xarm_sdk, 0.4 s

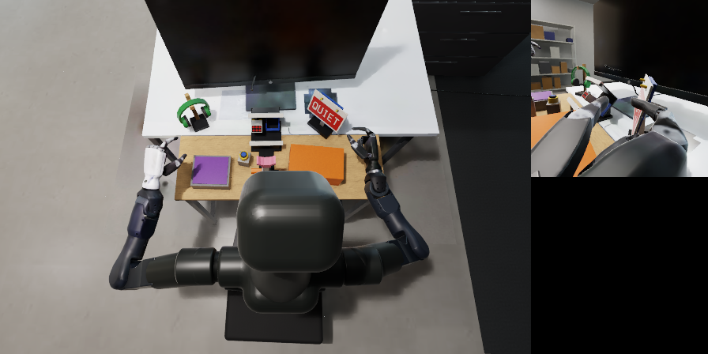R 471 -282 180, 55 81 17, 82 -57 3, 27, tips 16 94 171, 17 138 186, 0 92 117, -19 97 119, -36 103 117. L 388 323 245, 67 -69 -28, 58 25 77, 57, tips -5 84 166, -4 156 177, 10 97 113, 24 100 112, 41 104 109. Camera -16 19 1138, 31 1 -95, 0 -100 -1
right.set_servo_cartesian([470.7, -281.8, 180.4, 11.4, -80.0, -135.8])
right.set_gripper_position(238)
right.move_thumb(15.8, 93.7, 170.9)
right.move_index(16.6, 137.7, 185.7)
right.move_middle(0.0, 92.2, 116.8)
right.move_ring(-18.6, 97.0, 119.5)
right.move_little(-35.9, 102.9, 116.5)
left.set_servo_cartesian([387.5, 322.9, 244.8, 110.2, 34.6, 55.7])
left.set_gripper_position(506)
left.move_thumb(-4.9, 84.0, 165.9)
left.move_index(-4.1, 156.0, 176.7)
left.move_middle(9.7, 96.9, 112.6)
left.move_ring(24.4, 100.0, 112.0)
left.move_little(41.2, 103.7, 108.6)

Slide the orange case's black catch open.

right.set_servo_cartesian([416.7, -268.6, 196.5, 87.1, -73.2, -206.7])
right.set_gripper_position(286)
right.move_thumb(15.8, 94.0, 170.8)
right.move_index(16.6, 137.3, 185.6)
left.set_servo_cartesian([387.5, 322.8, 244.8, 110.0, 34.6, 55.7])
left.set_gripper_position(539)
left.move_thumb(-4.8, 84.8, 165.8)
left.move_index(-4.1, 155.9, 176.7)
left.move_little(41.2, 103.7, 108.5)
